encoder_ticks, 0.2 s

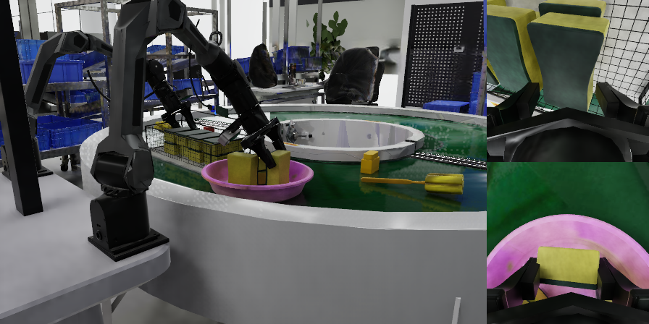R joints 13 104 -66 -36 51 -71, 381 -309 93, 32 -42 -85, -93 -34 -18, 54. L joints -5 119 -87 -27 45 9, 476 199 82, 34 -34 -88, 2 93 -36, 68. Camera -315 -960 327, 65 72 -25, 74 -67 0
2195,3234,1303,1635,2630,1240,54,1996,3397,1056,1743,2560,2148,68

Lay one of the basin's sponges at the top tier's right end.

2197,3221,1289,1644,2650,1231,36,1996,3388,1041,1755,2582,2128,69
